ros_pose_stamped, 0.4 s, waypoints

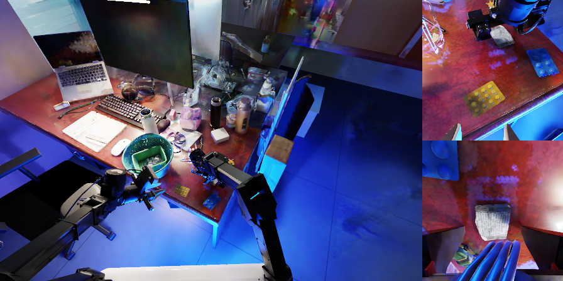R 419 -109 13, 35 -23 -91, 56 83 0, 77. L 309 112 132, 46 -70 -54, -83 -56 1, 31. Camera -58 -69 839, 65 -3 -76, -3 -100 1
right_pose: {position: {x: 0.4193, y: -0.1088, z: 0.0126}, orientation: {x: 0.286, y: 0.934, z: -0.062, w: 0.204}}
right_gripper: {position: 0.0768}
left_pose: {position: {x: 0.3088, y: 0.1118, z: 0.1319}, orientation: {x: 0.777, y: -0.411, z: 0.419, w: 0.230}}
left_gripper: {position: 0.0308}

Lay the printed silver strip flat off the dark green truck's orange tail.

right_pose: {position: {x: 0.4193, y: -0.1101, z: 0.0128}, orientation: {x: 0.287, y: 0.934, z: -0.063, w: 0.203}}
right_gripper: {position: 0.0373}
left_pose: {position: {x: 0.3089, y: 0.1117, z: 0.1322}, orientation: {x: 0.777, y: -0.410, z: 0.419, w: 0.229}}
left_gripper: {position: 0.0313}
